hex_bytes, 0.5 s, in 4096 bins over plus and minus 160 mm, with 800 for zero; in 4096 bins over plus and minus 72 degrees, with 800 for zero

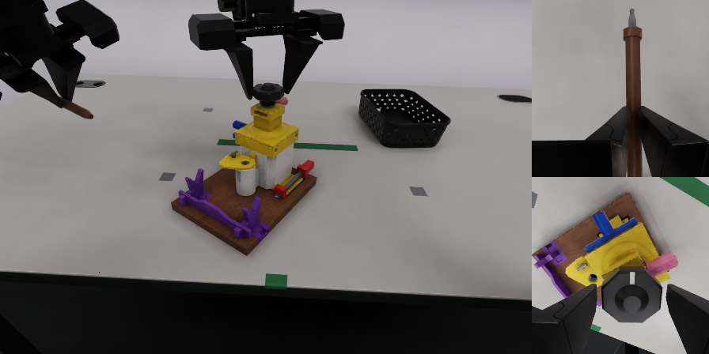R 7 137 389, 0 100 0, 91 0 41, 55. L -269 149 368, -17 90 41, 56 -25 79, 11. Camera 301, 1 60 80, 100 -2 0

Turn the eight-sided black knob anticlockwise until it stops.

8078048017F48055A34E0800800800800800800FFF
